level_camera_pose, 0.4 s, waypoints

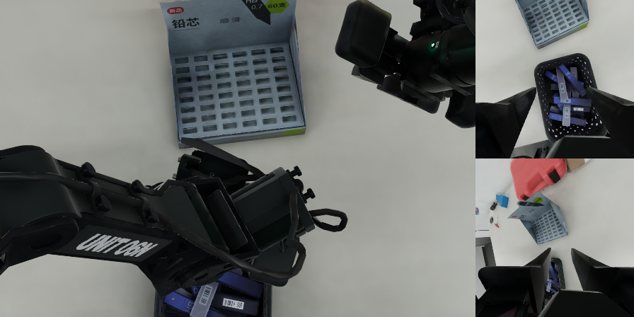R 157 633 375, -42 84 33, 85 50 -18, 33. L -27 716 226, 1 91 41, 96 11 -25, 80. Camera 838, 1 92 40, 100 -1 0
R539658344458584533585550482033 L493679306501591541596511475080

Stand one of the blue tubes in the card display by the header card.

R539659344457585531585549481033 L495681305501593538596511473080
